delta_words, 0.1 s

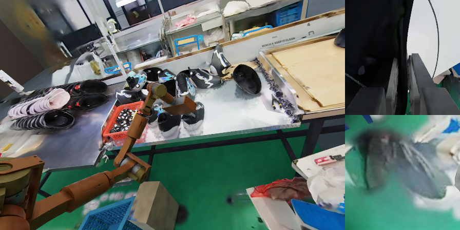R 480 959 -66, 15 95 28, 88 1 -48, 84. L -85 581 658, 42 89 16, 82 -31 -48, 5. Base. Head 36 46. Camera 675, -21 62 75, 95 32 0

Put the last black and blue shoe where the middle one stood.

L right 2 up 1 tipaway 0 open 10 E499500
